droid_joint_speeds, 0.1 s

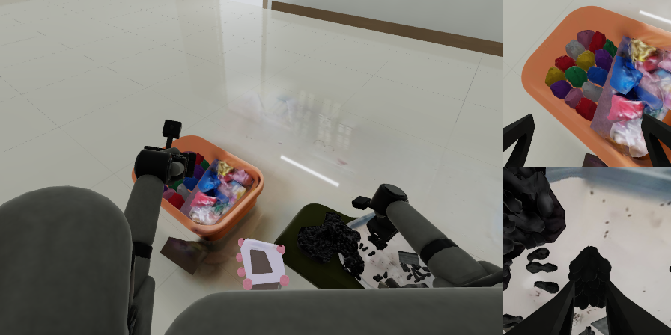R joints -4 26 -12 -84 -48 61 -69, 443 -336 160, -8 -4 -100, 57 -82 -1, 25. L joints 4 19 2 -117 4 60 -1, 593 287 361, 74 13 -66, -2 -98 -22, 89. Torso joints 139. Base. Camera 64 60 871, 70 0 -72, -1 -100 0

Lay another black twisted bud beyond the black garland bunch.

[-0.11, 0.13, -0.01, 0.09, 0.00, -0.30, -0.04, 0.75, 0.00, 0.00, 0.00, 0.00, 0.00, 0.00, 0.00, 0.01, 0.000, 0.000, 0.000, 0.00]
